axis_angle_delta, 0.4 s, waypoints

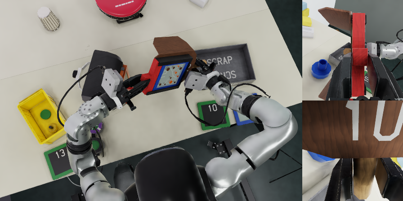R 360 -198 142, 89 31 -34, 45 -45 77, 22. L 303 -26 270, 31 -95 -9, -88 -32 34, 17. Camera 81 20 955, 23 -7 -97, -28 -96 0

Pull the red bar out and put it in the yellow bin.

right position: 0.1 -0.1 0.0; rotation: -0.07 0.97 -0.23 0.4; gripper: 0.0
left position: -0.4 4.0 2.6; rotation: 0.14 -0.61 0.78 0.5; gripper: 0.0
